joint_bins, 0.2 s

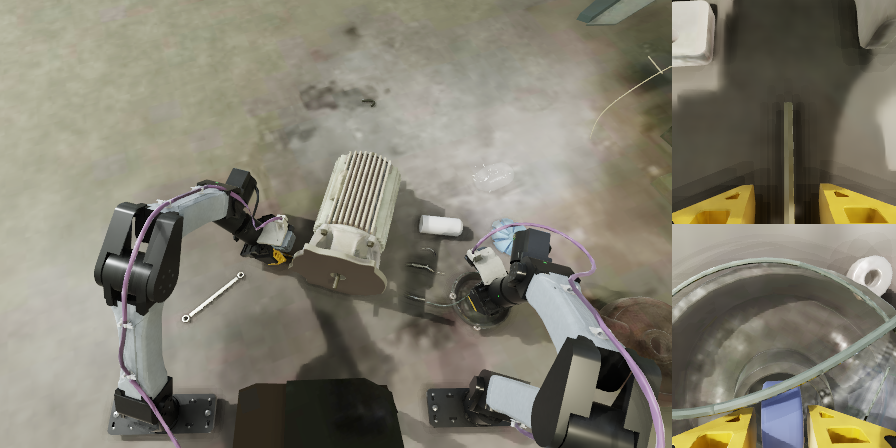R joints -17 78 37 -41 -7 -39, 218 -354 38, 17 8 -98, 39 -92 -1, 18. L joints -16 128 82 -46 44 93, 342 90 13, -22 -65 -72, -95 32 0, 24. Camera -26 -16 886, 45 -2 -89, -2 -100 1

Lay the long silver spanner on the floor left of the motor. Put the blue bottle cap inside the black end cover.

128 123 134 118 128 128 75 128 128 128 128 129 128 36
